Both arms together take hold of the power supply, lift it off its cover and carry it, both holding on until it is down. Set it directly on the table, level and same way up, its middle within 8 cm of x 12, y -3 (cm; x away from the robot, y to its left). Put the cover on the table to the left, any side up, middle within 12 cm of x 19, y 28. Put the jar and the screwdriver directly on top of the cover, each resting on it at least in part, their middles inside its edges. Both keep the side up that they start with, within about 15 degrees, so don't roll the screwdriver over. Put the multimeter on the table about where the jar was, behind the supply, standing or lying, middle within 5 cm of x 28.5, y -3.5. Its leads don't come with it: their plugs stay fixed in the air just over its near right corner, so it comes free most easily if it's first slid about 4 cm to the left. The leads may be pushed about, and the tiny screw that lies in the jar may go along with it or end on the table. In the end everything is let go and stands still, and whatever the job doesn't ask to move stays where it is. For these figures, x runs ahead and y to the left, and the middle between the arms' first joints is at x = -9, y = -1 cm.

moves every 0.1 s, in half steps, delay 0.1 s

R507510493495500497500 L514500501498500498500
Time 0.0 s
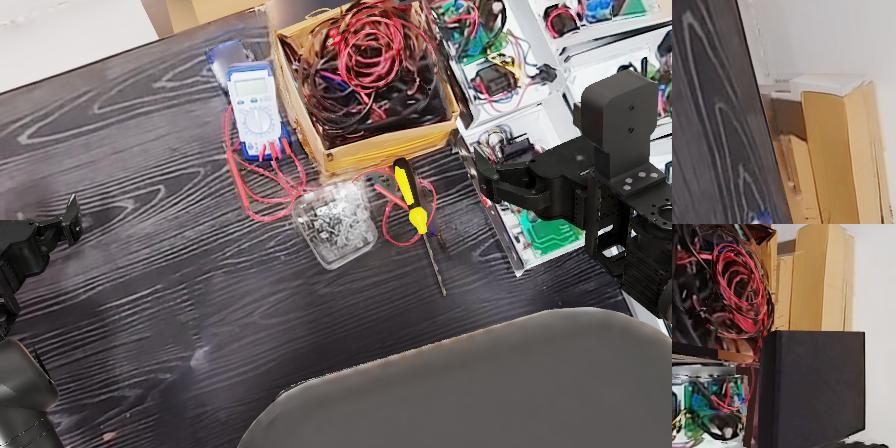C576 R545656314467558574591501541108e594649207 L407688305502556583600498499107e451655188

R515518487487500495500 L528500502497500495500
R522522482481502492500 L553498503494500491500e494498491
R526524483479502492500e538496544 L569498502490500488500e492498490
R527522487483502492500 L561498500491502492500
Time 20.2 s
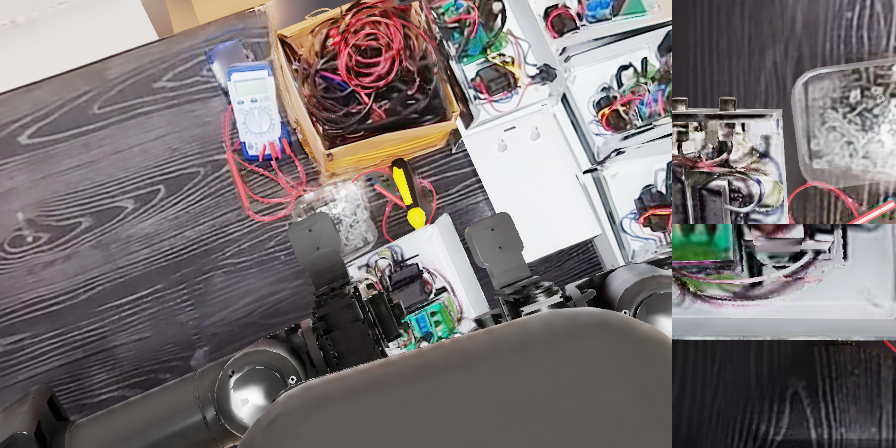C576 R548708264497599514593498536007e628623247 L507705266511598519592483536005e425643216

R450506433497506504493 L450512445498506502495
R450516435498506502493 L450522445498506502495
R453524439 L454530448498506502495
R467520452496502501493 L467528461
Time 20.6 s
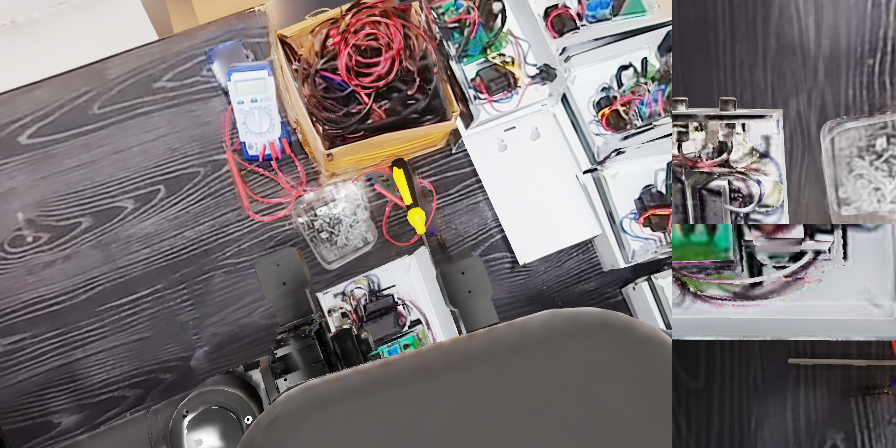C576 R539710253497599514595498531007e623632241 L498707257512597519593482532005e416639209

R481528472 L480534476
R489536485 L489540485
R491536486 L491542486
R495528487 L492534488
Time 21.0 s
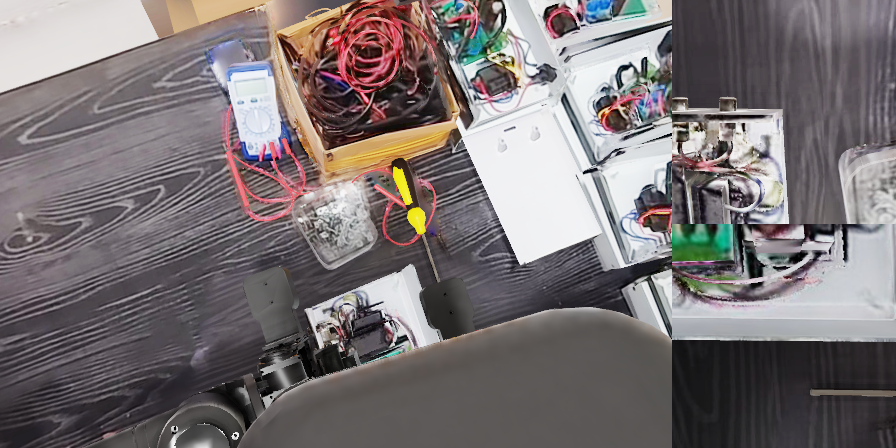C576 R535716249497599514595498531007e619636238 L495712253512598518593483531005e414638206

R496522491e493510484 L494530491
R495520493e493508486 L495526493
R495516493 L495524493
R495514493 L495522493
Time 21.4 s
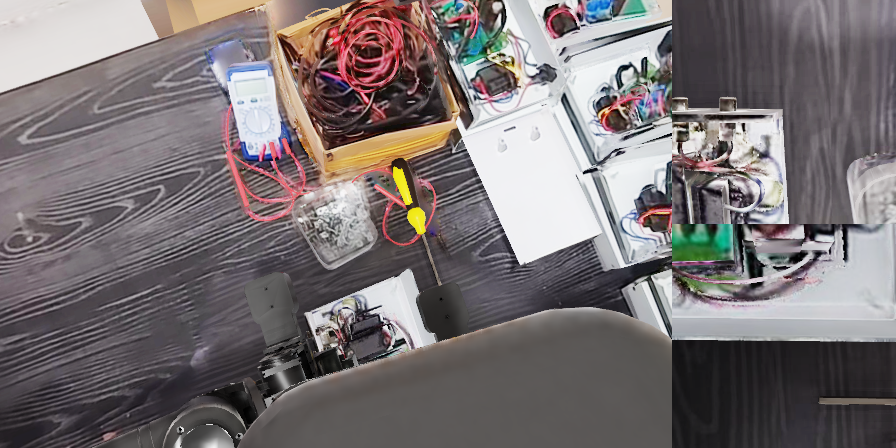C576 R535720248497599513595498530007e618638236 L495717253512598518593483531005e414639206

R495512493 L495520493
R495512493 L495520493
R495514493 L495520493
R495510493 L493516493
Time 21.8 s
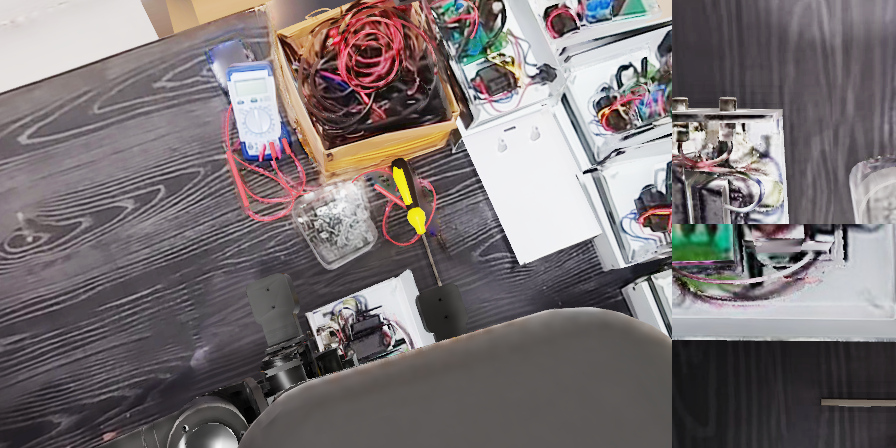C576 R535722248498599513595498530007e617638236 L495719253512598518593483531005e415639206

R495504493498500502521 L493510493500500502523
R495502493498500502521 L495508493500500502523
R493500493498500502517 L492510490498500502519
R493500493500500502505 L484516489497500504506
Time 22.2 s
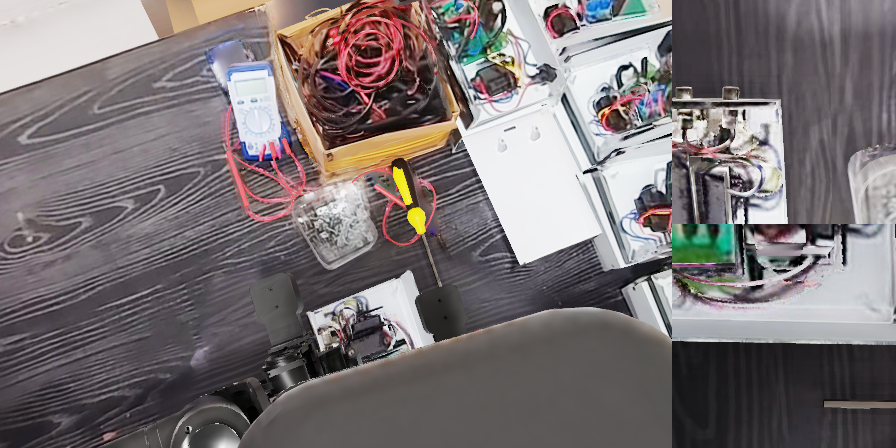C576 R535723248497599513595498530024e617638236 L497719254514597520593481530024e415640206

R495500495 L482516486497498505500
R497500495 L488512489
L493508493
L495504497
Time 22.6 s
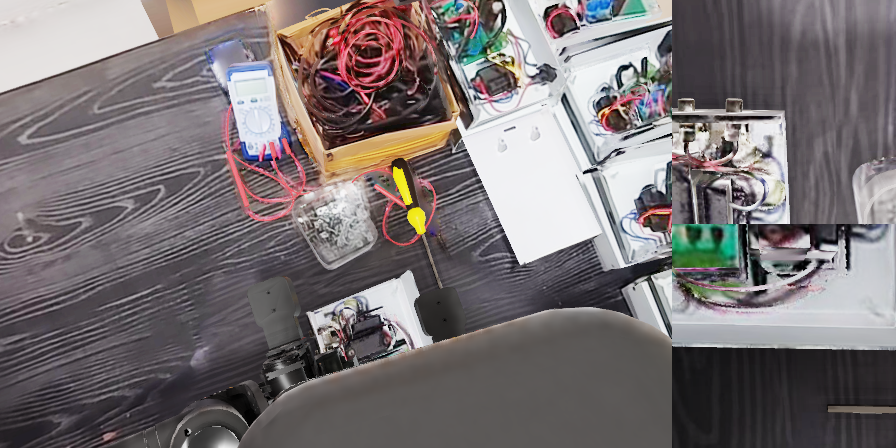C576 R535723247497599513595499530027e617639235 L495720252512597519593483531027e415640205

L496502497
hold
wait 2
R500482498 L497484495
R501462496 L495466493
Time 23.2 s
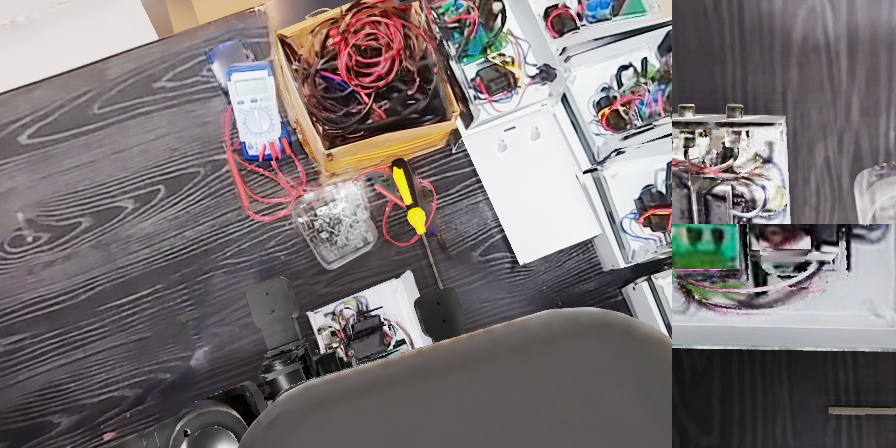C576 R535723247497599513595499530027e617638235 L495720252511598518593483531027e415639205

R502440498504500501500 L499444496505510497500
R504428501508500502500 L500432500509518496500
R517434518511500504500 L506440509513520497500
R531446537513500505500 L518454514515520497500
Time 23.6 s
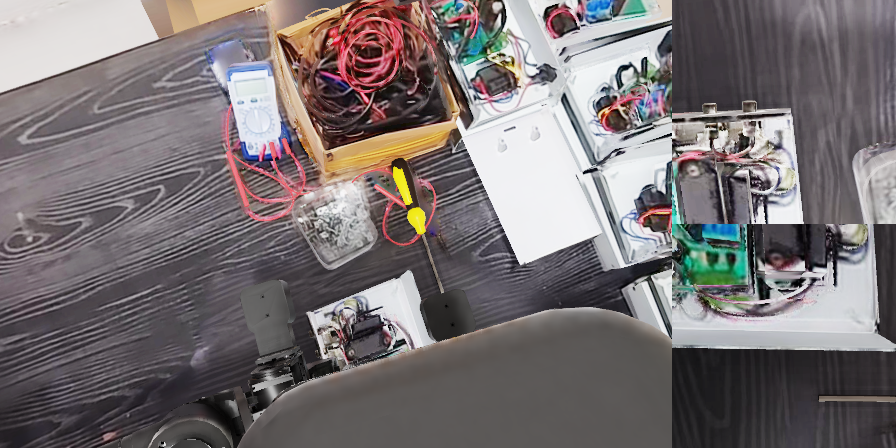C576 R535711247495599516595500531027e621635236 L494710250514597521595481523027e410636204

R530466535510500502500 L516472511511516496500
R531474537510500502506 L518484514509516496500
R539476547512502502506e538454506 L521490517511518498500
R550474557516502503500e542444506 L525490519513520498500
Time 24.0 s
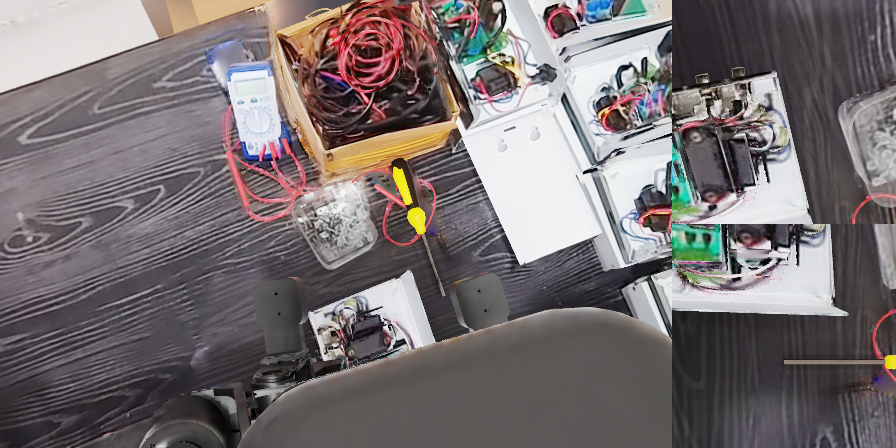C576 R541704254492597524595500531030e628628238 L497706252519595526597478510027e409634206

R535482540510500502500 L518492514509514498500
R537484538508500500500 L519494516511514498500
R541478549512500502500 L529496520513518498500
R551474559514500501500 L536496522513520497500
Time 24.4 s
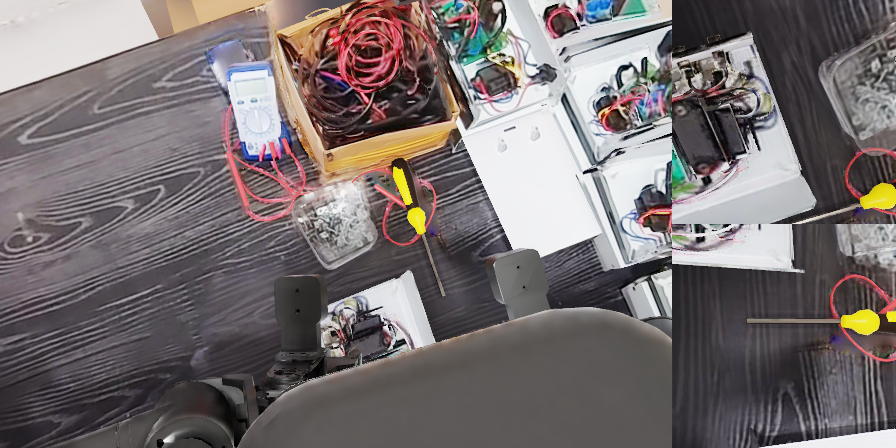C576 R548700263490595531595500530032e634618240 L502704255523592530597477496027e410634209

R537482538510500500500 L525496517509514498500
R535482540510500502507 L523496517509514498500
R539478547512500502507 L530496522511518498500e516510513
R552474557514500501505 L536496526513520498500e519512518
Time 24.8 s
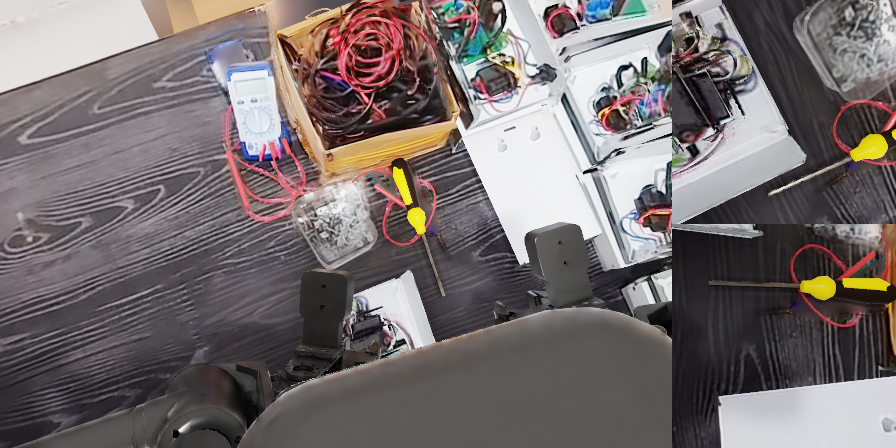C576 R555696272488592538595500530036e639606243 L508704258529590533595476483027e412635213

R535484538508500502500 L527496520509512498500
R537484538510500500505 L525498517509514498500
R541478547512500502500 L531500521511518496500
R552476555514500501500 L536498524513520497500
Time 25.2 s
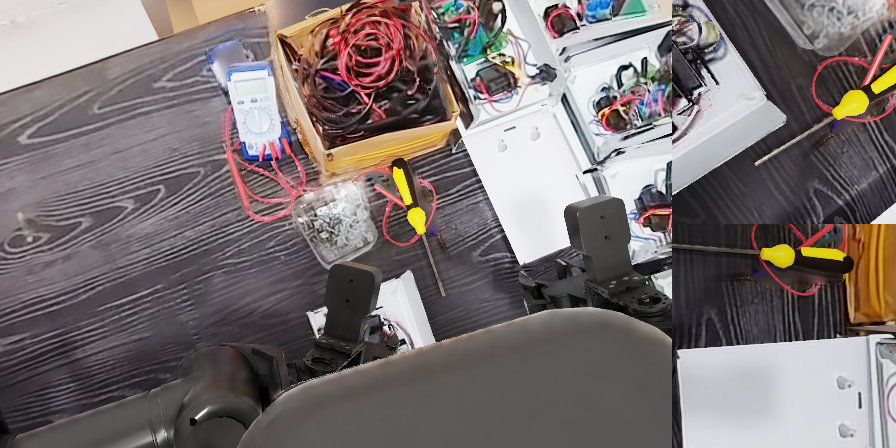C576 R562692280485588545595501530041e642595246 L514704261534587535592475470027e415637216

R539484541508500500500 L523498517508514500500
R539486539508500500500 L523500517509514498500
R545478550512500502500 L531502521513518497500
R554478556514502501500 L536502524513520498500
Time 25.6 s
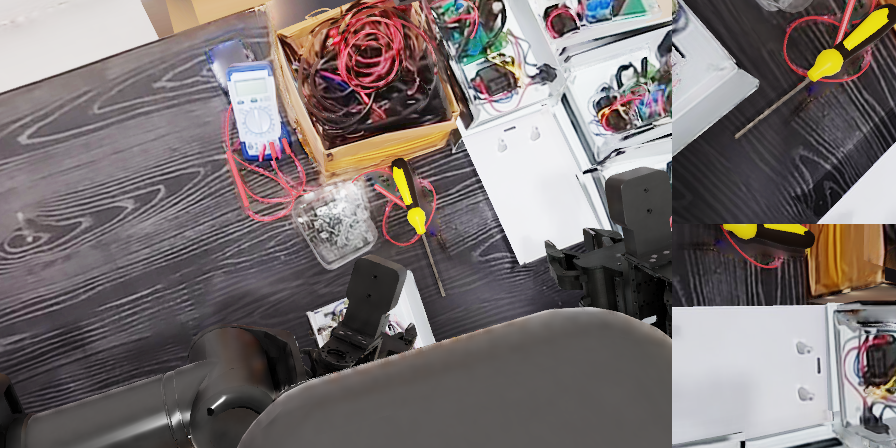C576 R570687289483584551595501530043e643583249 L520704264540584537588476458027e418637220

R539486537509502498500 L525500515508514500500
R538486536508500500507 L525502519511516498500
R543478550512500502507 L532506521513522497500
R550478553512500500505 L534506523513522498500
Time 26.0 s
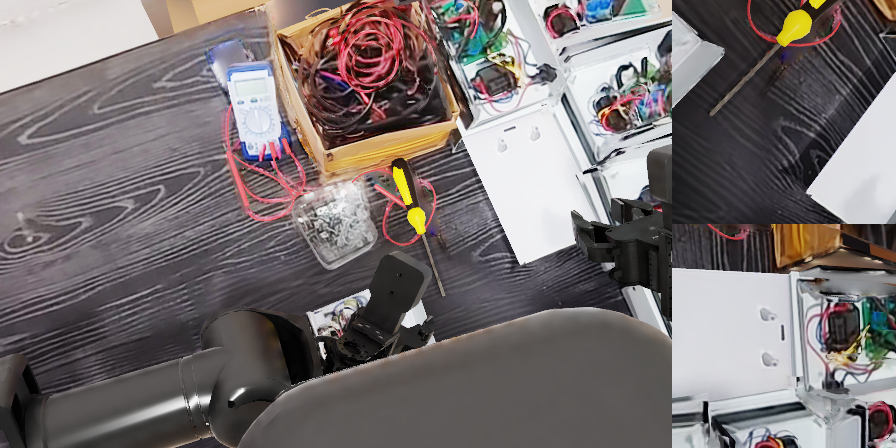C576 R577684298482580557596501530046e642575251 L526705268547580538581478445027e421638225

R544480546510500500500 L541508527515524499500e528506524
R540482543510502500500 L551512531519530496500e533506527
R529488530508502500500 L554514534519532496500
R519494516 L550518533519532498500
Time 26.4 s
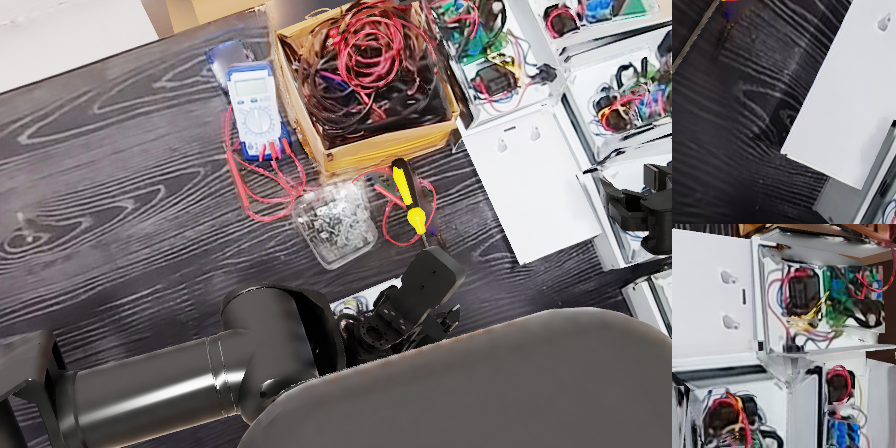C576 R584680306481576562596500530049e641569252 L534706272555575537570483431027e426638229

R509496508e496490507 L549516532519530498505
R507498506 L541516527515526497505
R504500503 L532514521513520498500
R505500503 L525510519511516498500e522504511
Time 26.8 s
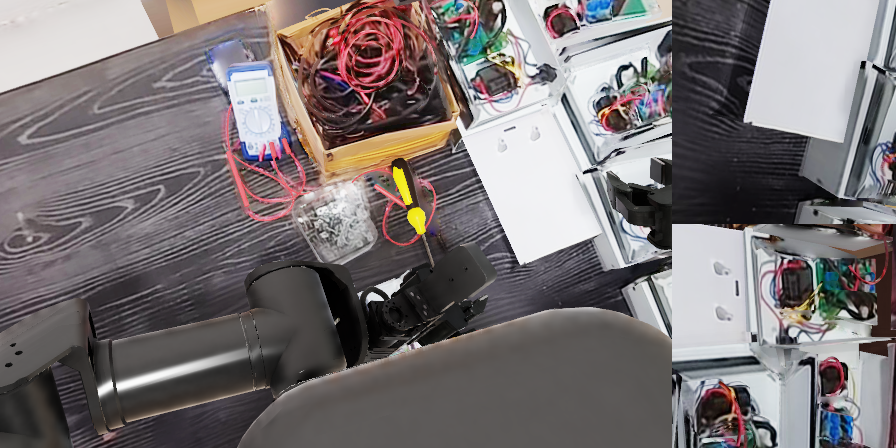C576 R586679307481575563596500529049e640567252 L544710277565569533553491415030e433638237

R503498505 L522508515509514498500e519504506
R504498503 L518506514506510499500
L516504509504508499500
L514502511504508499500
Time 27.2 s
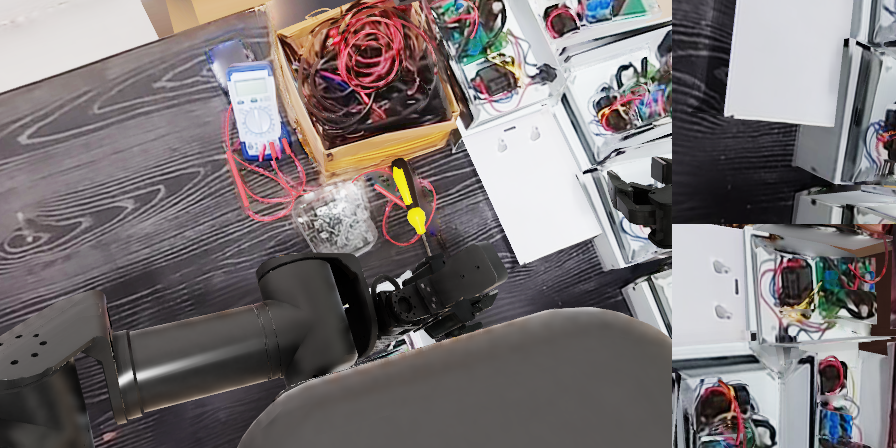C576 R586679308481575563596500529049e640567252 L549712280569566530543496410031e437638239

L511502508504506499500
L511502508506506499500
L511502508504506499500
L511502508504506499500
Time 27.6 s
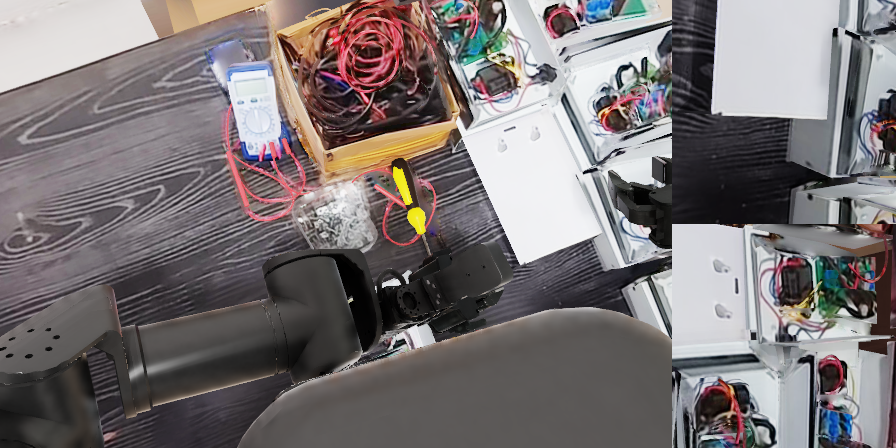C576 R586679308481575563596499529049e640567252 L551713281571565529539498408031e439638240

L507500507
L503498505
L501496504
L502496502
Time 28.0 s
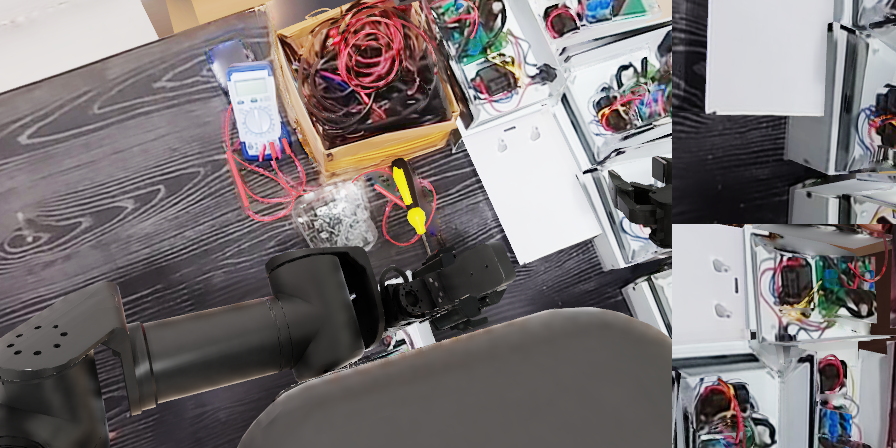C576 R586679308481575563596499529049e640567252 L552714282571564528537499407031e441638240

L502496502
L502496502
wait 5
L513512507
L524522511
L536536513
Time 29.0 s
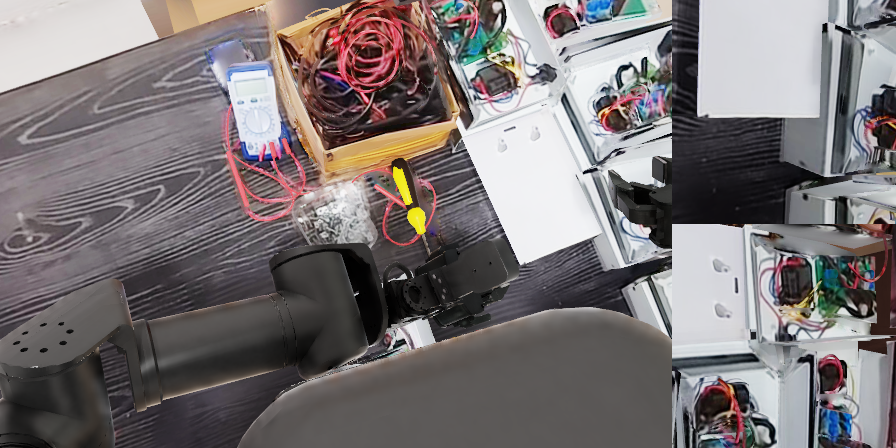C576 R586679308481575563596499529049e640567253 L553713283571564528537500407031e442638241

L542546515
L540544514
L534540511
L525536509e549516481
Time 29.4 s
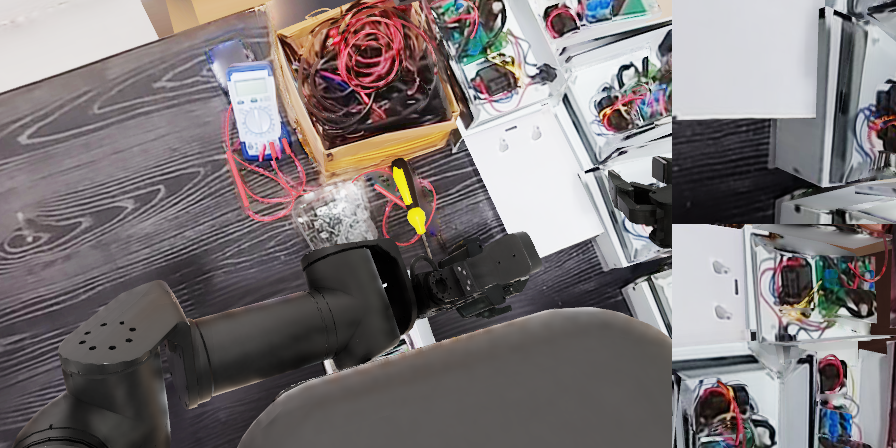C576 R586679308481575563596499529049e640567253 L562720286572563528537500407031e453641241

L520526504e539518477
L508516502498498502468
L502508500498500502468
L498504500498500500479
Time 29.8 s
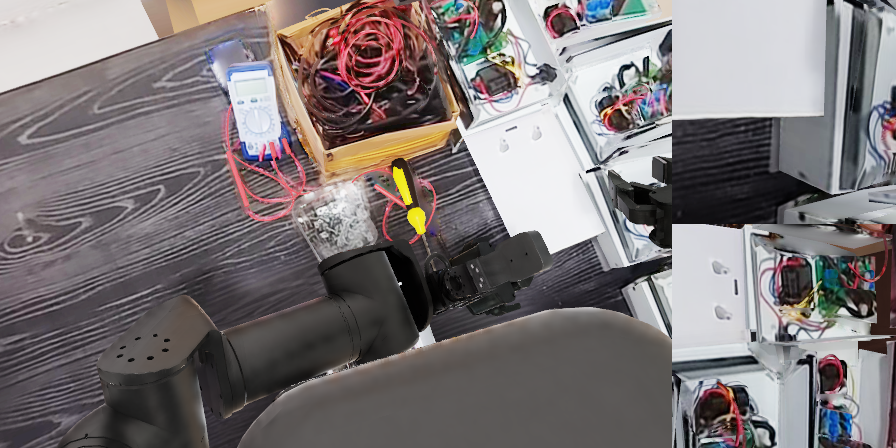C576 R586679308481575563596499529049e640567253 L566725287571564528536500407012e461643238

L498504500
L498504498
L498504498
L498504498
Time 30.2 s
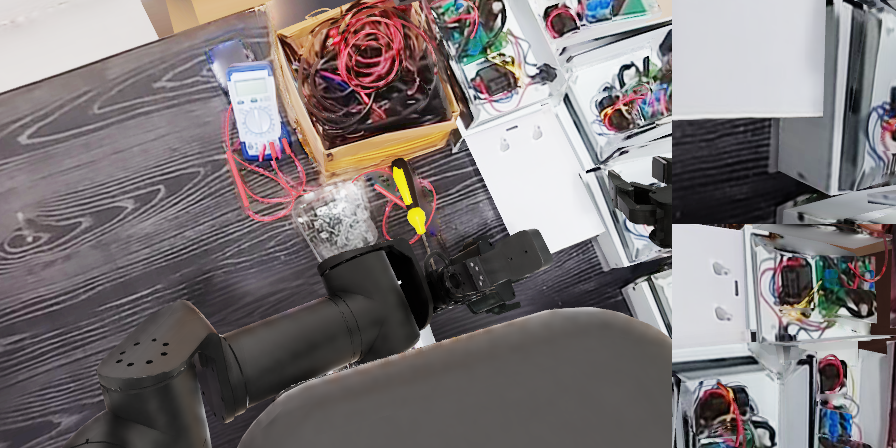C576 R586679308481575563596499529049e640567253 L566725288572564527536500407002e461644237

L490496490
L482488480
L481474474
L484460476
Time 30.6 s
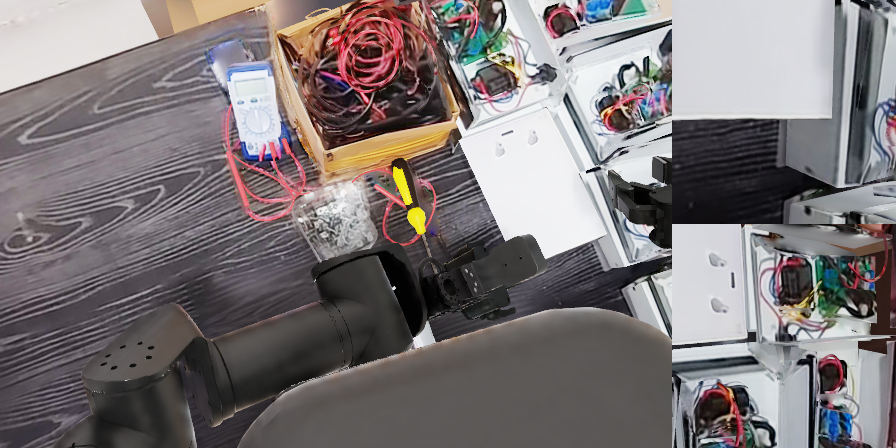C576 R586679308481575563596499529049e640567253 L563724285571565527537499407002e457644237

L491442484
L498432489
L503442496
L502456500
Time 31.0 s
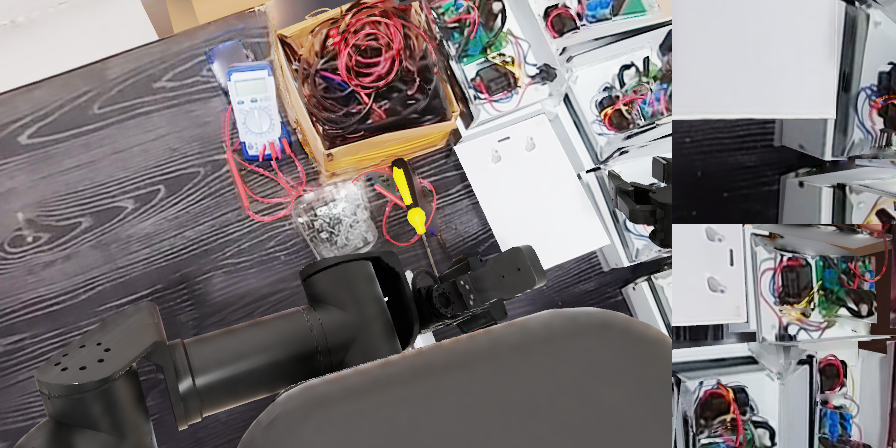C576 R586679308481575563596499529049e640567252 L561715280571566527536499407002e449643237

L501476504
L503486507
L503490507
L503490507
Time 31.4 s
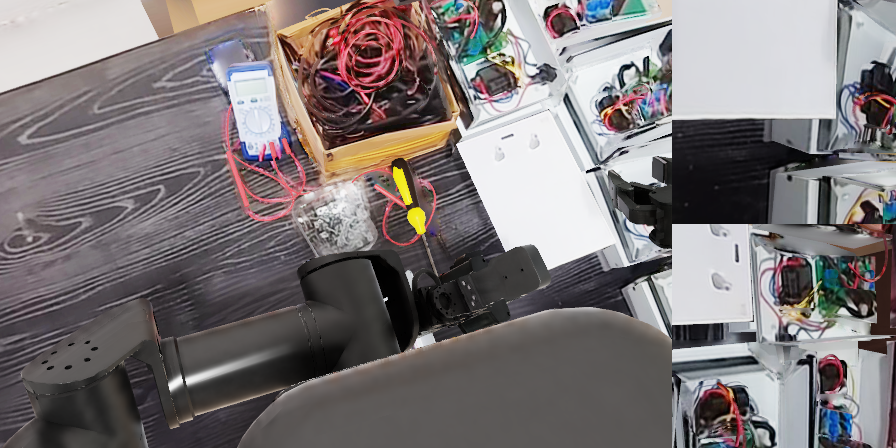C576 R586679308481575563596499529049e640567252 L561712280571565527536499407002e447642237

L503492507
L503492507
L503494505
L501494504
L502496502
hold
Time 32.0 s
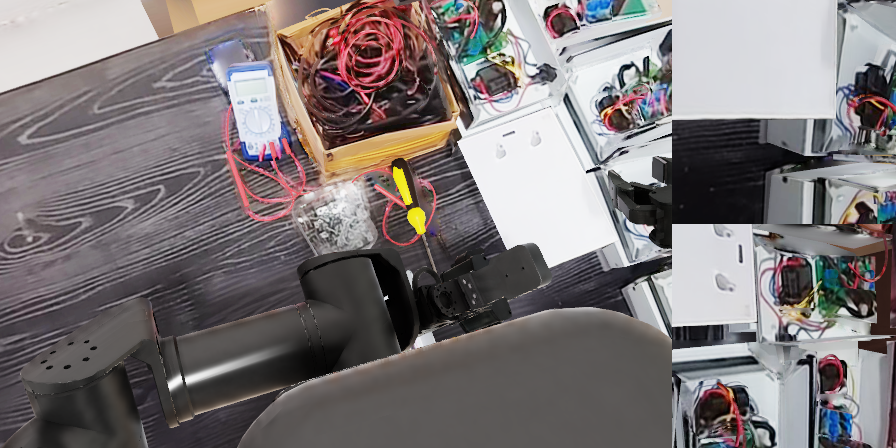C576 R586679308481575563596499529049e640567252 L561711280571565527536499407002e447642237

hold
hold
L488494489
L476488477
L456486465
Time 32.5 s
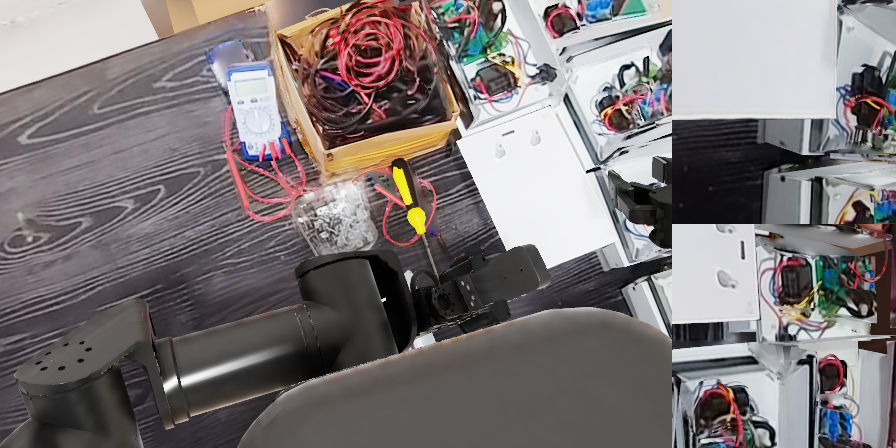C576 R586679308481575563596499529049e640567252 L560710280572564528536499407002e446642237

L447482459500502500498
L449484461
L446488464500504500498
L437492467
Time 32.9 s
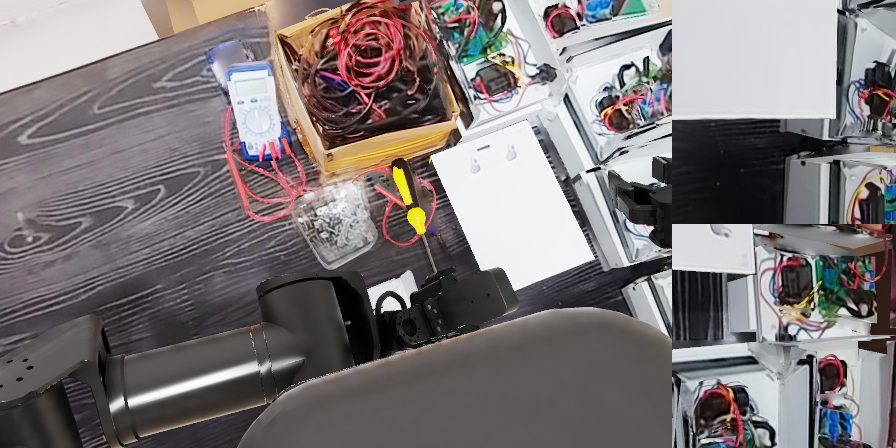C576 R586679308481575563596499529049e640567252 L551707273572564528536500407002e435641233

L431494470e437486461
L457496479e462494468
L458498477498502500498
L442500476
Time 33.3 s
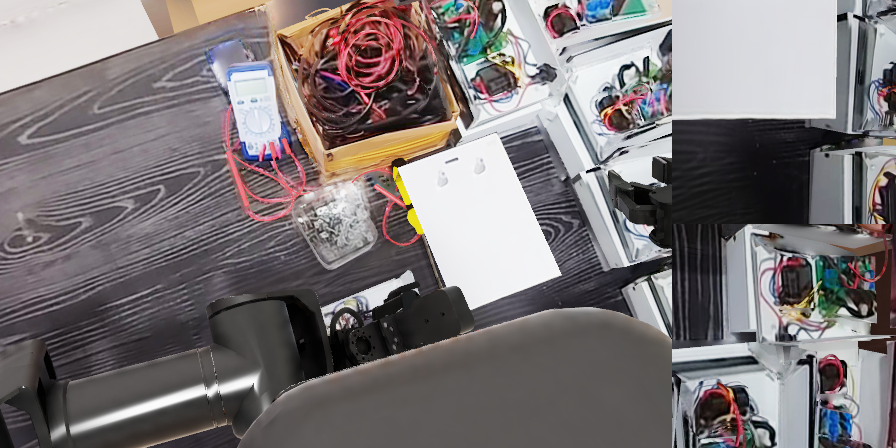C576 R586679308481575563596499529049e640567252 L538705268572564527535500406002e423638227

L426504475
L453502482
L455500483498504500498
L443498480
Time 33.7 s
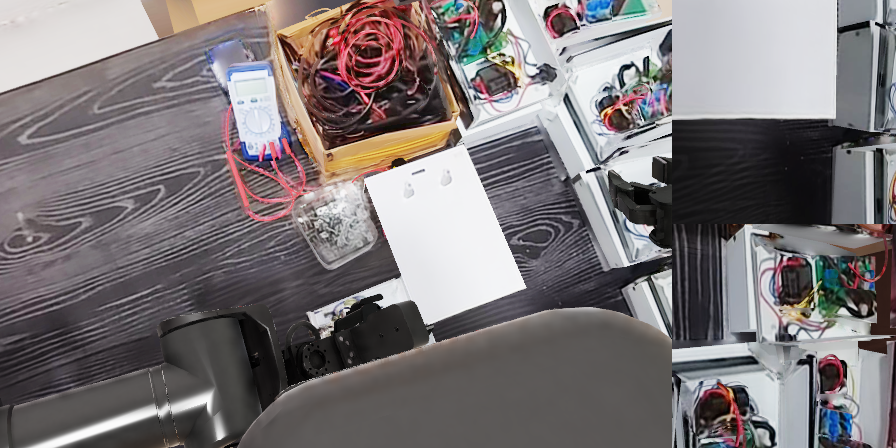C576 R586679308481575563596499529049e640567252 L527705264572564526534500406002e414633222

L425504479e452472454
L453502482e471484463
L455502481
L443498478500502500498
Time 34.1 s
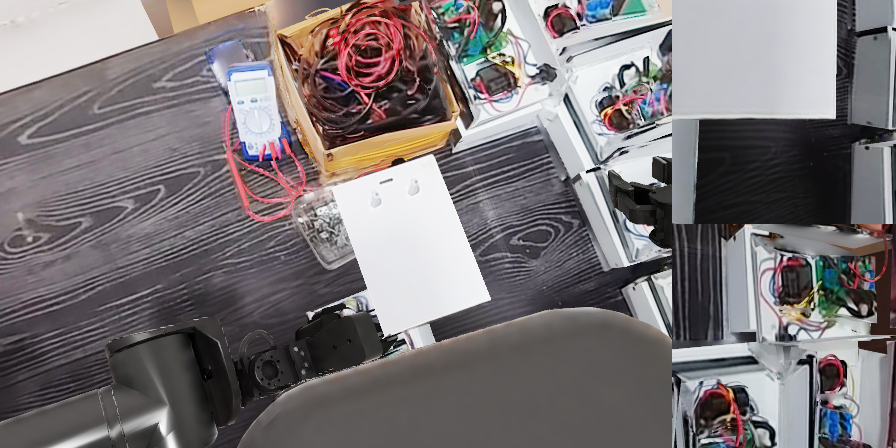C576 R586679308481575563596499529049e640567252 L516705261573564525533500405002e406628215

L426504473
L453502480
L455502483498502500498
L443500480
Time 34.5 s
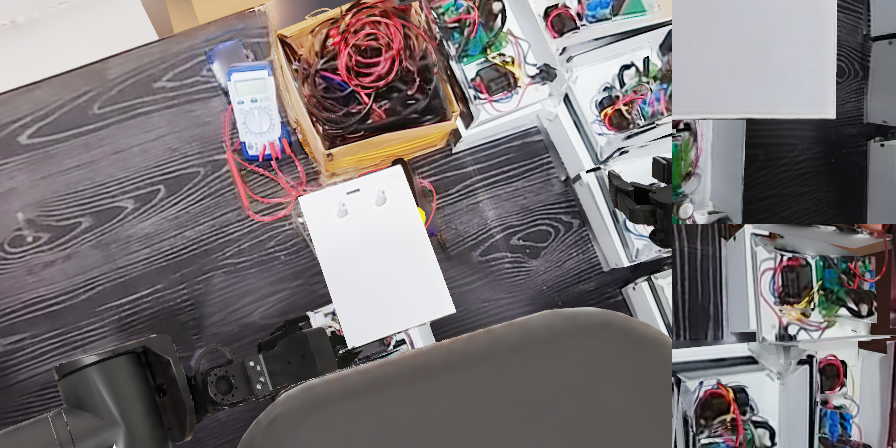C576 R586679308481575563596499529049e640567252 L505705257573564524532500405002e400622209

L423506478498502502498
L448506483
L450504484e486480467
L441502480e484474460
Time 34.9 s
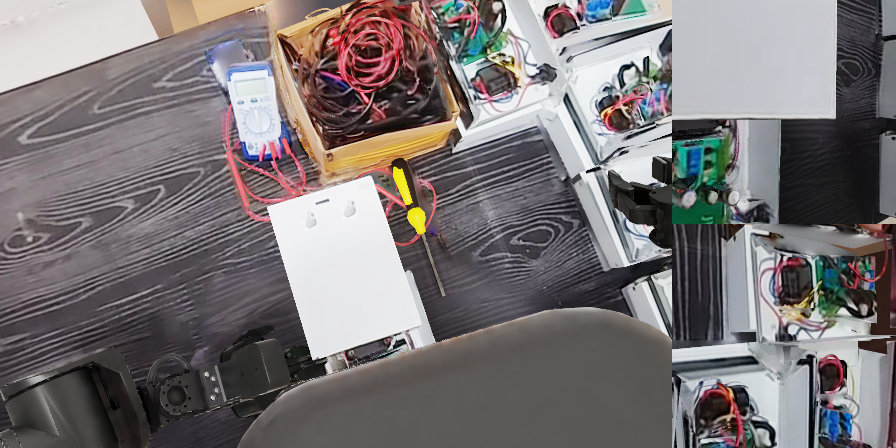C576 R586679308481575563596499529049e640567252 L494705254573564523530500405002e395616203

L423506476500500502498
L448506483
L448506483
L439502477498502500498
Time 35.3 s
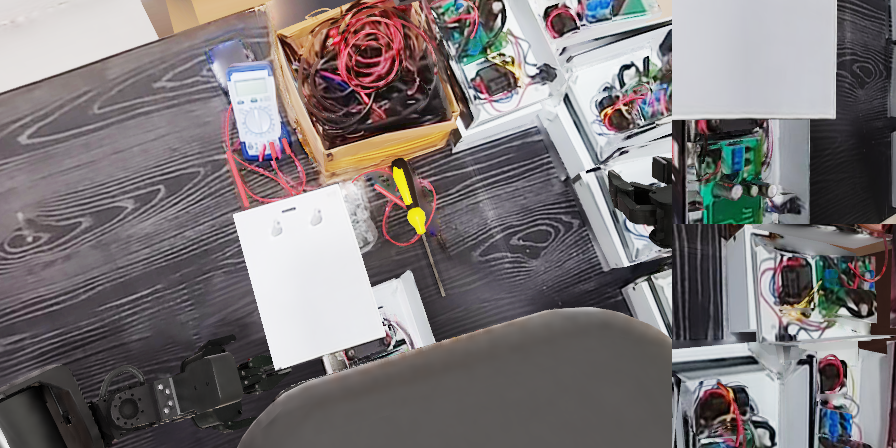C576 R586679308481575563596499529049e640567252 L483705251573564523529501404002e393612197

L422508474
L449506481
L449506479
L440502475498502500498
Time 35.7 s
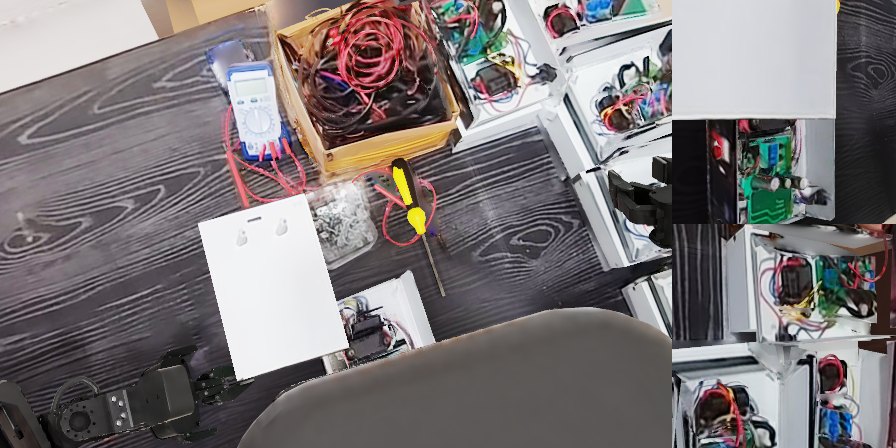C576 R586679308481575563596499529049e640567252 L471704248574564522528501404002e390606193

L422506474
L449506481
L449504481498500502498
L439500477
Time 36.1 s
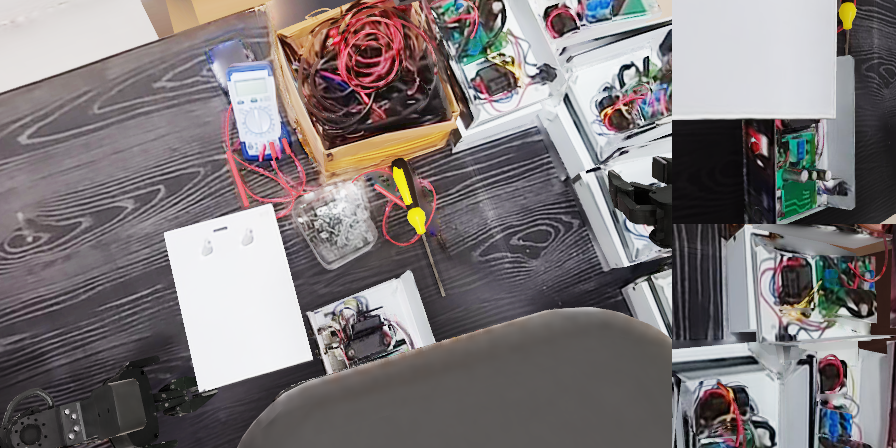C576 R586679308481575563596499529049e640567252 L460704245574564521528501404002e389602190

L419504477497500504498
L446506483
L448512483
L439516479498502500498
